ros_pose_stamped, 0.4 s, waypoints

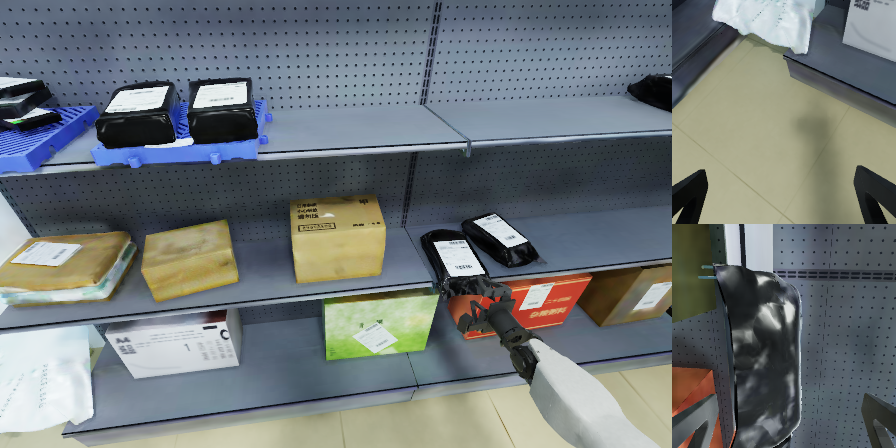R 351 -682 -392, 85 -51 -7, 6 -3 100, 89. L 595 282 -472, 78 8 -62, -1 -99 -14, 90. Base. Head -44 37. Camera 176 7 279, 58 -55 -60, -69 -72 0
right_pose: {position: {x: 0.3506, y: -0.6822, z: -0.3920}, orientation: {x: 0.636, y: 0.361, z: 0.335, w: 0.594}}
right_gripper: {position: 0.0892}
left_pose: {position: {x: 0.5953, y: 0.2825, z: -0.4717}, orientation: {x: -0.899, y: 0.035, z: -0.432, w: 0.061}}
left_gripper: {position: 0.0896}
base: {forward: 0.0000, left: 0.0000, turn_left: 0.000}
head: {pan: -0.763, tilt: 0.646}

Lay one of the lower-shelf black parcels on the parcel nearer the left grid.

right_pose: {position: {x: 0.3809, y: -0.7050, z: -0.4106}, orientation: {x: 0.621, y: 0.350, z: 0.345, w: 0.610}}
right_gripper: {position: 0.0899}
left_pose: {position: {x: 0.5953, y: 0.2825, z: -0.4720}, orientation: {x: -0.899, y: 0.035, z: -0.433, w: 0.061}}
base: {forward: 0.0000, left: 0.0000, turn_left: -0.001}
